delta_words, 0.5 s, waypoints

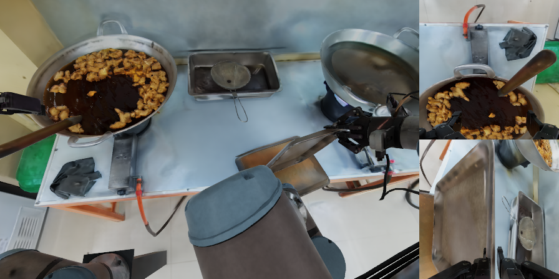R 397 484 307, -42 76 50, -22 -62 75, 12. L -399 353 249, -5 89 45, -99 0 -10, 88. Camera 856, 4 88 47, 100 -5 0

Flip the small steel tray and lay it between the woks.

R left 200 down 46 away 56 tipnear 30 cw 3 tipright 6 close 12
